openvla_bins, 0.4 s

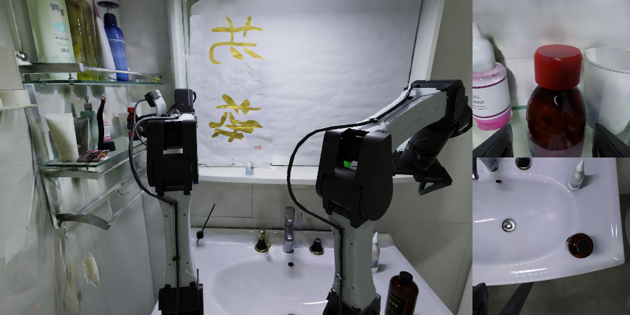R 390 74 615, 6 72 69, 99 4 -12, 98. L -320 -105 826, -97 0 24, 23 -28 93, 56. Camera 665, -1 -96 -28

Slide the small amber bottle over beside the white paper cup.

128 128 128 128 128 128 255 119 129 128 128 124 126 36
